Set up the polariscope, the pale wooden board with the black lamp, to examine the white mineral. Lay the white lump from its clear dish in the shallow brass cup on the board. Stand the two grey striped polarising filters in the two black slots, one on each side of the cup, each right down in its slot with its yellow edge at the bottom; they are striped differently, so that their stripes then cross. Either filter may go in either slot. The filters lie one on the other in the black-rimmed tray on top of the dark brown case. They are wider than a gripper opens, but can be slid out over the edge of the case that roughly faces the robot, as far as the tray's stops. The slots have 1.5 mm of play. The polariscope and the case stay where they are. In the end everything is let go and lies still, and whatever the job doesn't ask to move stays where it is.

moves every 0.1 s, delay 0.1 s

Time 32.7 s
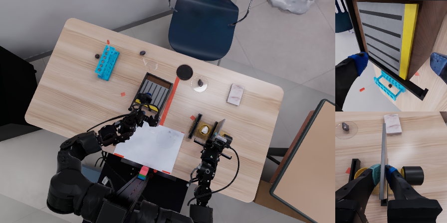C582 R556751260538555574589500455005e527711169 L479755295529574560467567433093e415711242

R494512495501499500496
R494513494501499500496
R494513493
R494514493
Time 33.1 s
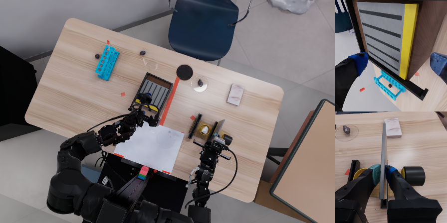C582 R556752260539550577589500455005e526711168 L479755295529574560467567433093e415711242

R494513493497499502496
R494513493496499502496
R494513493496500502496
R494513493496500502496
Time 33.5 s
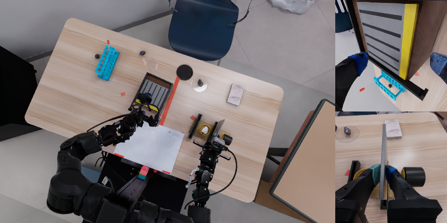C582 R556752260539548578590499456005e525711168 L479755295529574560467567433093e415711242

R495513493496500502496
R495513493496500502496
R500500500500500500496
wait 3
R499498499
R499495499
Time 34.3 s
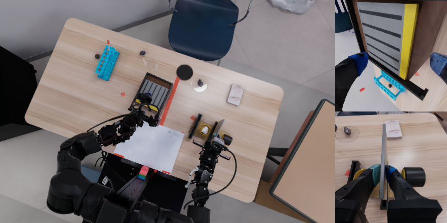C582 R556752261539548578590499456005e525712168 L479755295529574560467567433093e415711242

R497495498497500501496
R497494498496500502496
R497494498496500502496
R497495497496500502496
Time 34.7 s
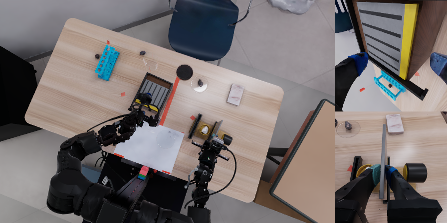C582 R554752259537554575590499456005e526711168 L479755295529574560467567433093e415711242

R498496498
R500497500
R501498500
R501498500
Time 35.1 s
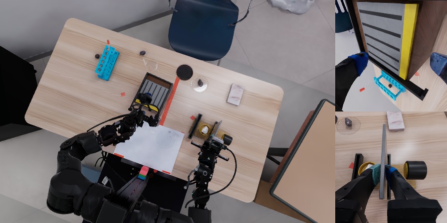C582 R553751259536557573590500456005e526711167 L479755295529574560467567433093e415711242

R501498500
R501498500
R501498500
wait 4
R502500500
R503500500
R503502500
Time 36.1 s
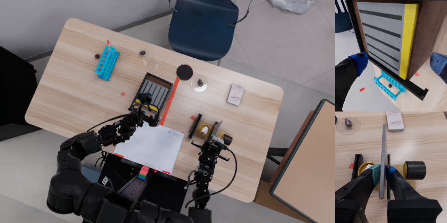C582 R554751258537557573590500456005e527710167 L479755295529574560467567433093e415711242

R502503501
R501504501
R499505502
R499504501
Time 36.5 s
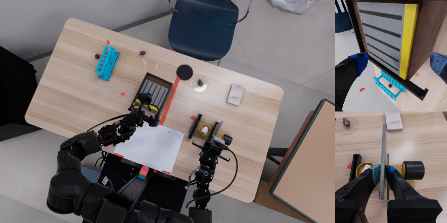C582 R554751258537557574590499456005e527710167 L479755295529574560467567433093e415711242

R500503501
R500503500
R500503500
R499503500
R499503500
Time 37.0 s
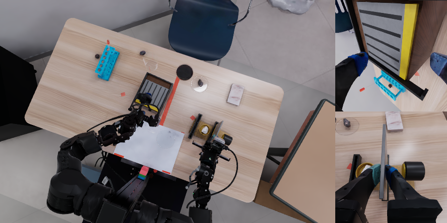C582 R555751259537557574590500456005e527710167 L479755295529574560467567433093e415711242

R500502500
hold
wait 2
R500503501
R499504503
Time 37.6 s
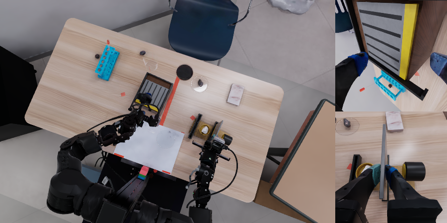C582 R555752259536557574590500456005e527711168 L479755295529574560467567433093e415711242

R499505502501500499496
R499504501504500498496
R498505499503500499496
R498504498503500499496
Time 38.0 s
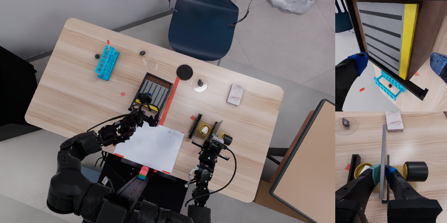C582 R555754259538555575590499456005e526711168 L479755295529574560467567433093e415711242

R498504498503499499496
R497505497503499498496
R498503498503500499496
R498502499
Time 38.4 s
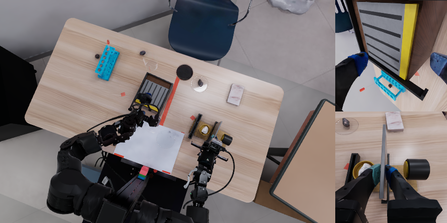C582 R554756259538551577590499456005e524712168 L479755295529574560467567433093e415711242

R498501500
hold
hold
R499500500500500500522 L501512500
R499500500500499500522 L502525499
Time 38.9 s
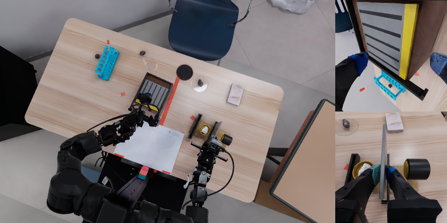C582 R554756259539550577590499455007e524712168 L479756296529574561467567433093e415711242

R499500500500499500515 L501526496
L500518495
R496486494 L499513496
R493473488 L500512495
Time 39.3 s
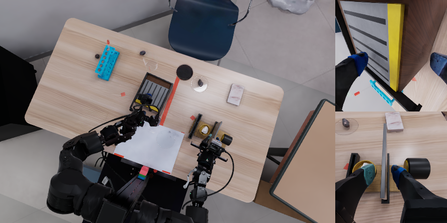C582 R553756258538551577590499456025e524711167 L479763297529573562468568434093e417711241

R495465486501500499505 L497511489
R496467488501500500505 L495510484
R497477492 L495510484497500501500
R499489497 L494510483496500502500
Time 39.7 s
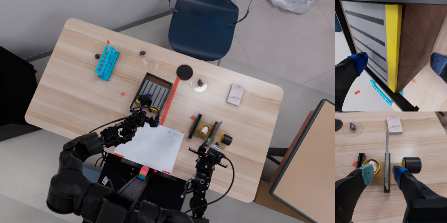C582 R551745253538552577590500456029e525707160 L479763296530571564470570436094e416712240

R500496499 L492510480496501502500
R501498499 L491510479496501502500
R502498500 L490510479497501502500
R502498500 L491510480497501502500
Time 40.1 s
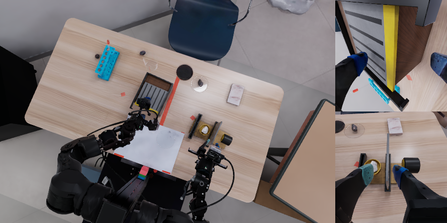C582 R550744252538551577590500456029e525706159 L478763292530571564470571436094e414712238

R502498500 L491510481496501503500
R501498501 L492510483496500503500
L492510483496500502500
L492510483496501502500
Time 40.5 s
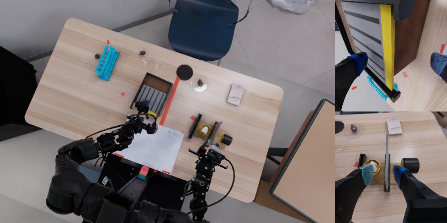C582 R550744252538551577590500456029e525706159 L476763288530571564470571436094e412712237

L492510483496501502500
L493510485496501503500
L494510488496501503500
L495510489497501503500
